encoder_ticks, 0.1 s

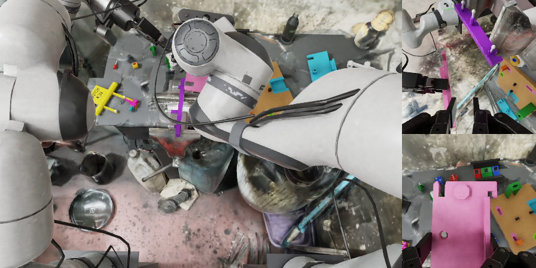R joints 32 0 0 -128 -37 150 68, 550 -2 288, 53 -3 -85, -13 -99 -5, 77. L joints -8 48 18 -67 -68 66 -120, 615 97 282, -45 -82 -35, 49 10 -87, 27. Camera 72 -2 922, 39 0 -92, 2 -100 1
2418,2047,2047,591,1629,3750,2823,77,1960,2597,2254,1281,1279,2798,688,27

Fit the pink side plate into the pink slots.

2418,2047,2047,591,1629,3750,2823,36,1979,2588,2229,1240,1207,2789,634,26
